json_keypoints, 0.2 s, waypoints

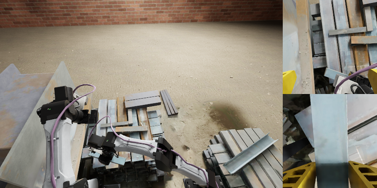R 171 249 62, 7 25 -97, 94 -35 -3, 40. L 275 324 318, 49 0 -87, -2 -100 -1, 94. Camera -110 63 858, 70 -4 -71, -7 -100 -1
{"right": {"points": [162.7, 218.8, 178.1, 142.6, 259.5, 63.0, 199.0, 238.2, 61.4]}, "left": {"points": [216.2, 323.6, 422.2, 274.0, 266.5, 316.9, 276.0, 380.9, 318.1]}}

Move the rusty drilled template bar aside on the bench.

{"right": {"points": [162.0, 220.9, 159.0, 166.9, 260.0, 45.2, 185.4, 252.4, 45.2]}, "left": {"points": [216.2, 323.6, 422.2, 273.9, 266.5, 316.9, 275.9, 380.9, 318.2]}}
